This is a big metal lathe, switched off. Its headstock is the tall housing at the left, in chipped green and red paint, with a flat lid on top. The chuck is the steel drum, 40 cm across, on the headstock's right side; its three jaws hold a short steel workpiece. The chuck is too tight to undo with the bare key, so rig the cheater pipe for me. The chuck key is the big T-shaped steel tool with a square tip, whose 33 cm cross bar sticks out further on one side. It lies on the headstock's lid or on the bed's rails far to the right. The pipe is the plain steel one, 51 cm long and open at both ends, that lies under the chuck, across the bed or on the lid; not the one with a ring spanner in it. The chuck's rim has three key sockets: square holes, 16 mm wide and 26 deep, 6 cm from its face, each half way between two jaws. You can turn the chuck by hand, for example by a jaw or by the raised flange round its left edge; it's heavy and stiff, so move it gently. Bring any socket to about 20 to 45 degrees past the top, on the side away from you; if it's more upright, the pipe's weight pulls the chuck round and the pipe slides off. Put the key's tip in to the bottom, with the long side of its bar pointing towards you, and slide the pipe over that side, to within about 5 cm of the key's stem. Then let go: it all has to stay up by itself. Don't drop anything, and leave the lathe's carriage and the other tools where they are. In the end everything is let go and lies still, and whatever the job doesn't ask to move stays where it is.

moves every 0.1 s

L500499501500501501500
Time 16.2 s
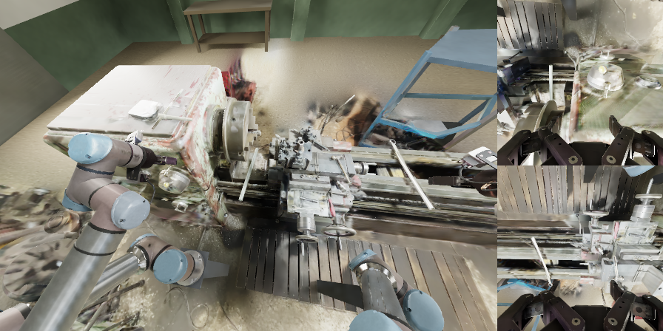C556 R657632317508587549401501514087 L403634352504587548401498513087

L499495505499503504500
L499490510497506508500
L498484518495511514500
L498478526493515519500
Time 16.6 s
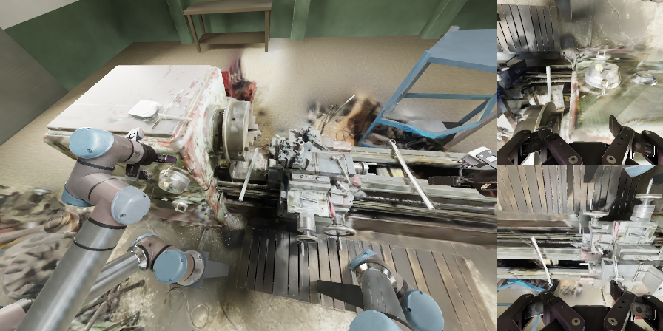C556 R657632317508587549401501514087 L402632354502588547402494516087

L497473533490520524500
L498469541488525528500
L498466547485529532500
L499464553482533535500
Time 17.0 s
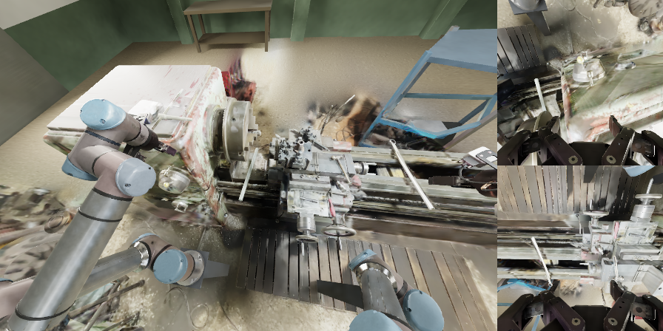C556 R657632317508587549401501514087 L402626362491591540409476534087

L500464558479536537500
L502466562476539538500
L503468565473541538500
L505472567471542537500
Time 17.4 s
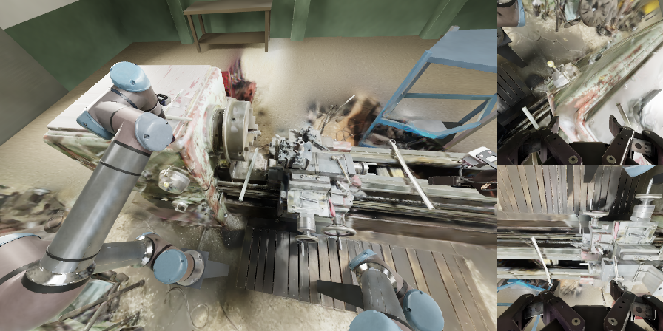C556 R657632317508587549401501514087 L402616378470592527439460568087

L507476567469542536500
L508481566468541534500
L509485564468540532500
L510489560468538530500
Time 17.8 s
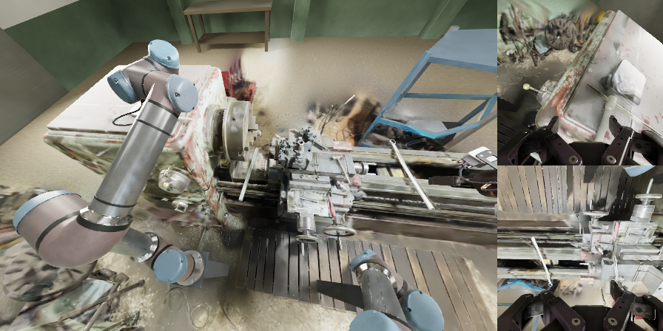C556 R657632317508587549401501514087 L403611392454587518473467590087

L510493556469534527500
L510496549471530524500
L509499542475526520500
L507500534479521516500
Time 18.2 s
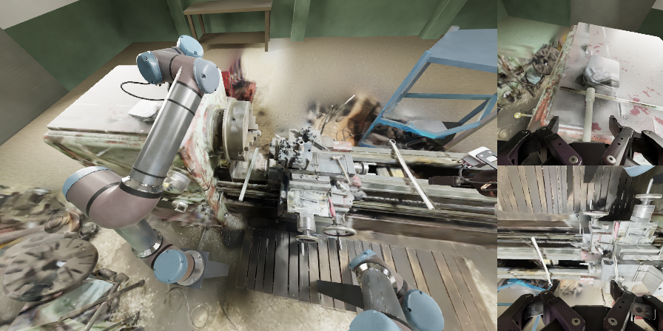C556 R657632317508587549401501514087 L405609406439578512508491599087

L506501525485515511500
L504501516490510507500
L503501509494505504500
L502501505497503502500
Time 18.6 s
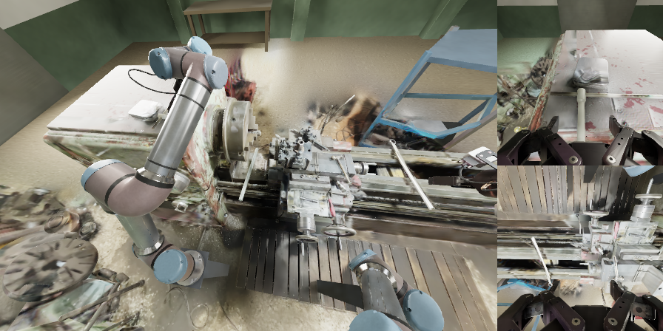C556 R657632317508587549401501514087 L406610410434575510518502598087

L501501503
hold
hold
hold
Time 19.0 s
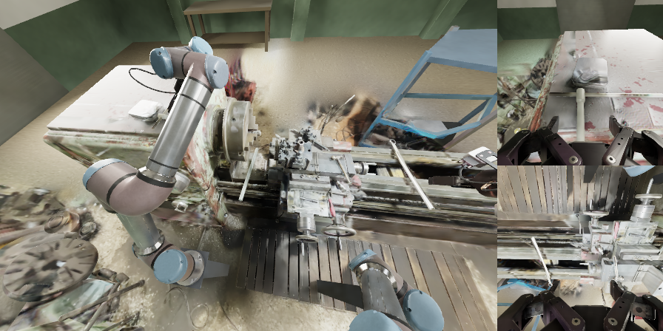C556 R657632317508587549401501514087 L406610411434574510519503598087

hold
hold
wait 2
L495503500500500500488
L490506500500500500488
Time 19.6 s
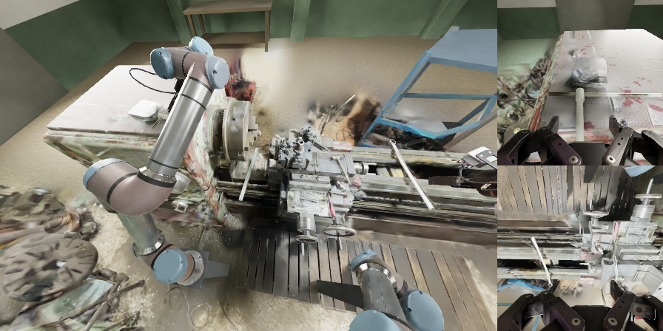C556 R657632317508587549401501514087 L406610411434574511519503598087

L485509500500500500488
L480509500
L478510500500500500482
L478510500500500500484
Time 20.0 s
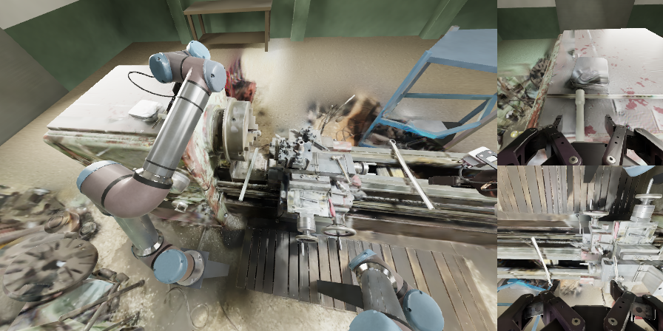C556 R657632317508587549401501514087 L403613412434574511519503598075

L479510500500499500484
L482509500500499500484
L484509500500499500488
L486509500500500500491
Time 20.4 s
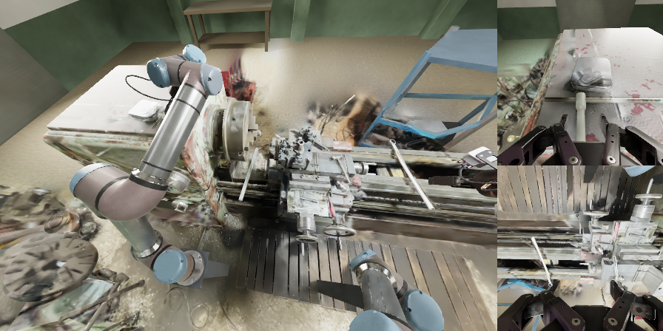C556 R657632317508587549401501514087 L398615412434574510519503598059

L487509500500500500491
L488509499500500500491
L489509499
L491508499
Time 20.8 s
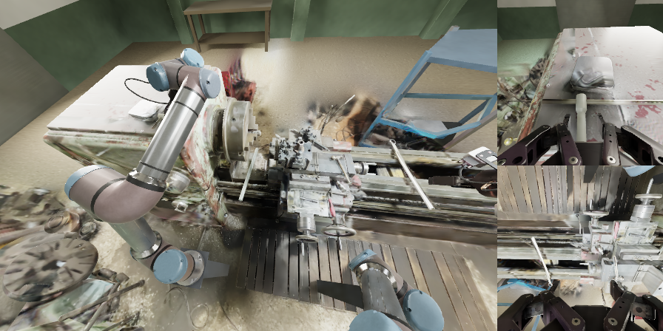C556 R657632317508587549401501514087 L396618412434574510519503598050

L492507499
L494507499
L494506499
L495506499
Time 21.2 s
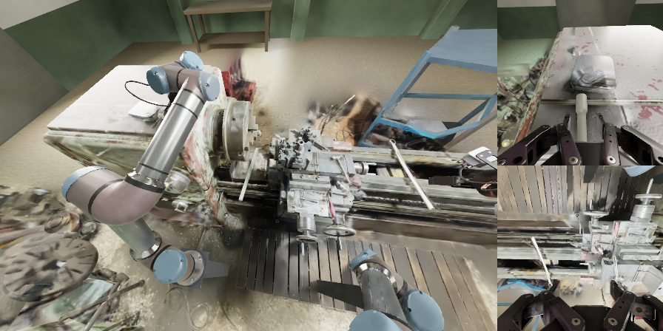C556 R657632317508587549401501514087 L395620412434574510519503598050

L495506499
L496505499
L496505499
L497504499
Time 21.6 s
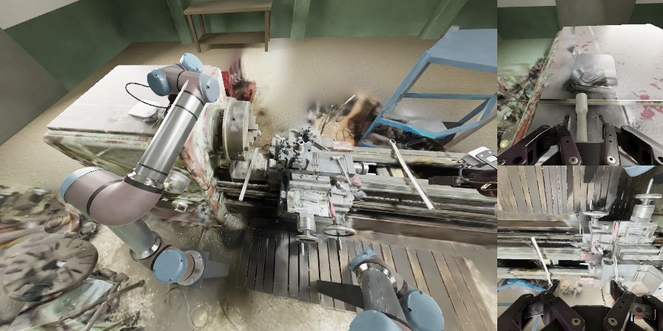C556 R657632317508587549401501514087 L394621412434574510519503598050

L497503499500500500494
L497503499500500500494
L497503499500500500494
L497503499
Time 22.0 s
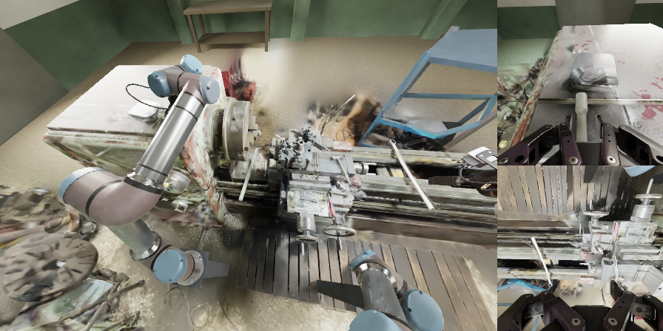C556 R657632317508587549401501514087 L394622413434574510519503598044

L497503499
L497503499
L497503498
L497503498
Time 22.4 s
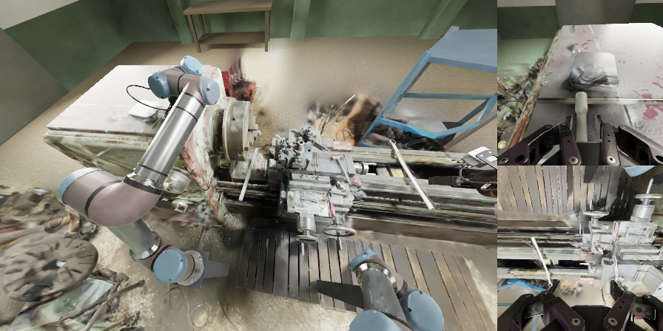C556 R657632317508587549401501514087 L393623413434574510519503598044

L497503498
L497502499
L497501499
L497501499
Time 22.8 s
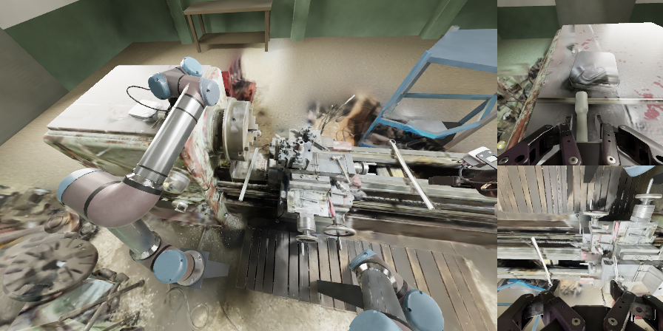C556 R657632317508587549401501514087 L393624413434574510519503598044

L498500499
L498500498
L498500498
L499500498
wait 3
L499500499500500500460
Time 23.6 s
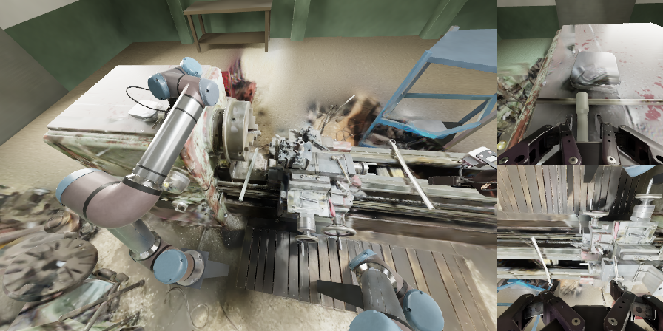C556 R657632317508587549401501514087 L393624412434574510519503598044

L499500499500500500460
L499500500500500500460
L500500500
L500501500500500500471
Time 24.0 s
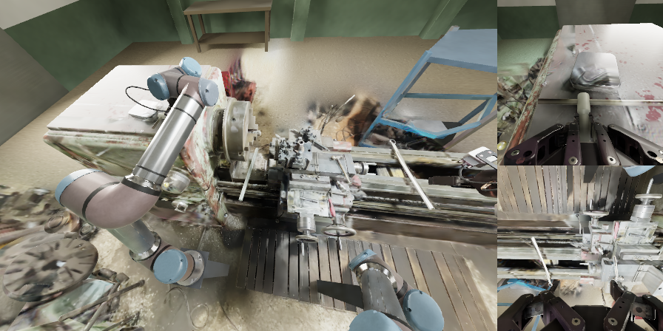C556 R657632317508587549401501514087 L392623412434574511519503598018

L501501500500500500481
L501501500500500500481
L501501500500500500481
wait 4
L502496499
L503490498
L504484496
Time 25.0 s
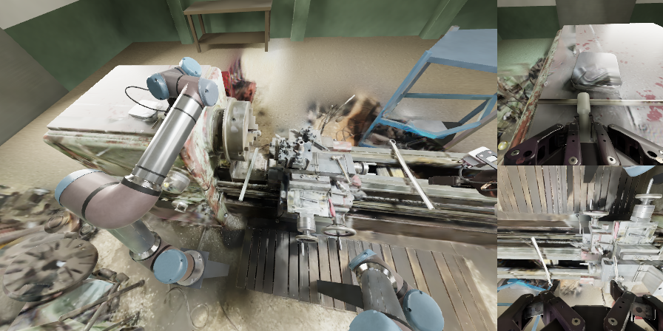C556 R657632317508587549401501514087 L392623412434574510519503598018

L504484498
L505482498
L505481497
L505479496
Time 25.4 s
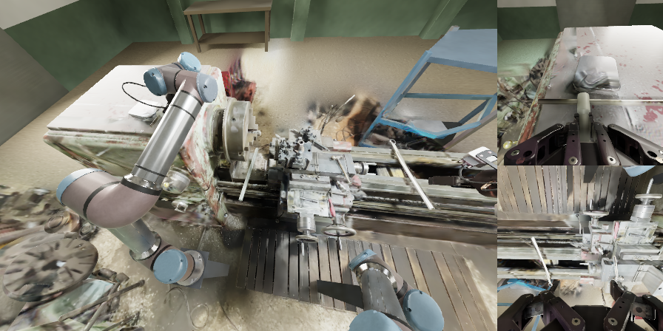C556 R657632317508587549401501514087 L393619410434574510519503598018

L506478496
L506477496
L505481497
L505481497
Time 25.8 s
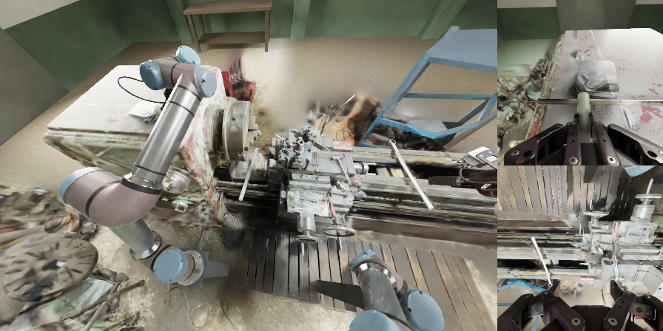C556 R657632317508587549401501514087 L394614409434574510519503598018

L505480496
L505482497
L504486498
L503491500
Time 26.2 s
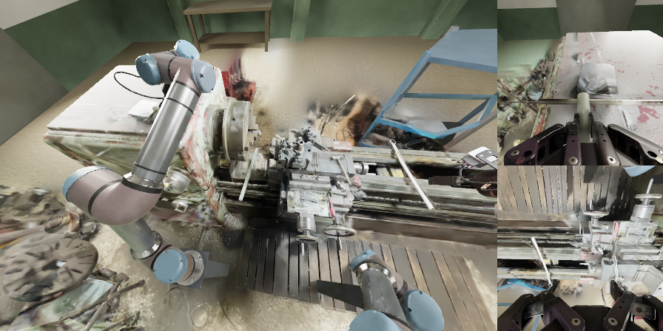C556 R657632317508587549401501514087 L395610408434574510519503598018

L502495501
L502497501
L501499501
hold
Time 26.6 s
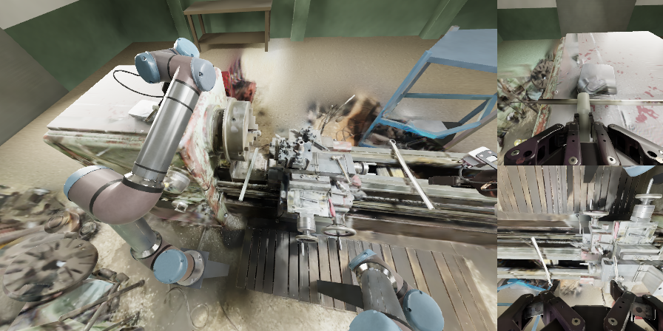C556 R657632317508587549401501514087 L395609408434574510519503598018

hold
hold
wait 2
L502501498500499499490
L509500492500498496490
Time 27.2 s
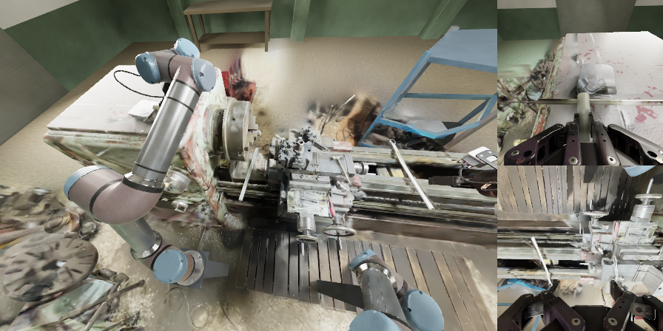C556 R657632317508587549401501514087 L396609408434574511519503598018

L521500482501496491490
L536499470502493485490
L551496456503490478490
L566494443503487472490
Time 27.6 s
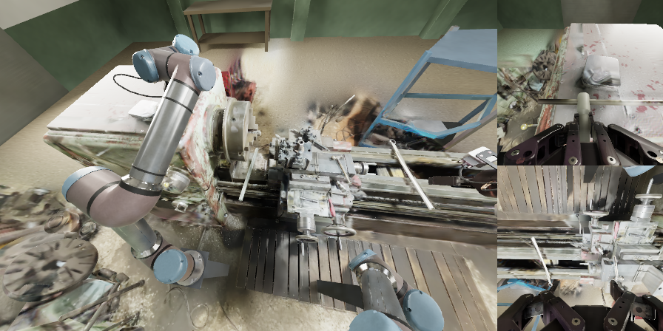C556 R657632317508587549401501514087 L403609402442581508514499599018

L579490431501484467490
L590484419499482463490
L598477407497480460490
L577479425496485469490
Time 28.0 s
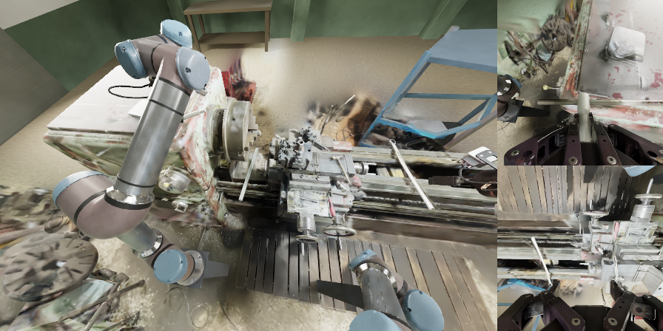C556 R657632317508587549401501514087 L421608387463593503501497600018

L580472417494484468490
L582465409491484467490
L565470426492487473490
L570461415489486471490
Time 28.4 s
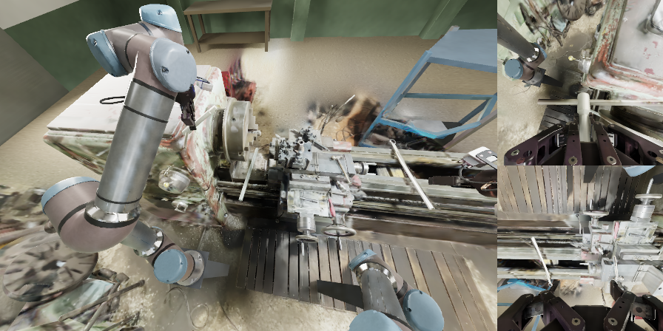C556 R657632317508587549401501514087 L443600365493600494486505599018

L571452405485486469490
L556459423487489476490
L557450412484488474490
L554443407481489474490
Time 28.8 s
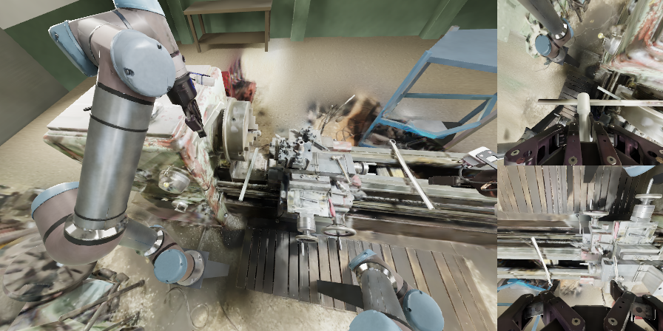C556 R657632317508587549401501514087 L458590345516597484478520596018

L553434398479489473490
L540446418483492479490
L534444419482493480490
L527445424482494482490
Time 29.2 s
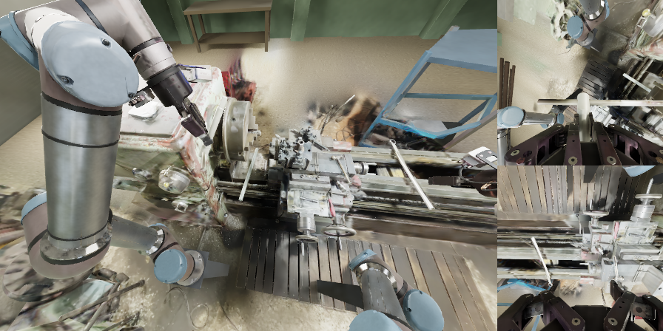C556 R657632317508587549401501514087 L469577324536589471477538589018

L522445427481495483490
L517450435483496485490
L511460449487497489490
L506473466491499493490
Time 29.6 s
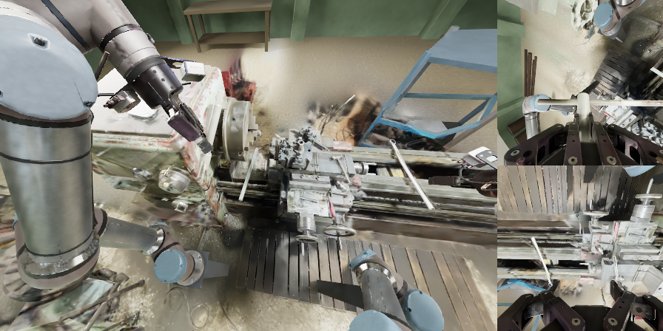C556 R657632317508587549401501514087 L474566310547580462479552583018

L503483479495499496490
L501491489497500498490
L500494494
L500496496
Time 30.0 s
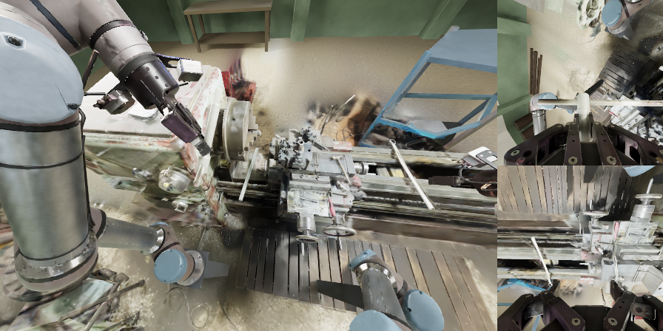C556 R657632317508587549401501514087 L474563306550577459480556581018

L500497497
L500498498
hold
hold
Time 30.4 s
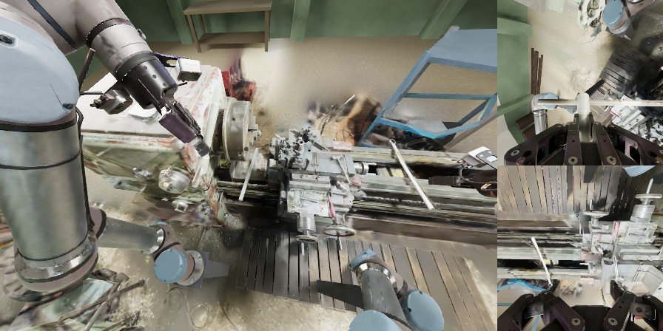C556 R657632317508587549401501514087 L474562305550576459480556580018

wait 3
R498497503
R491490512503498501500
R480478525506496502500
R465463541509493504500
R446448556513490507500
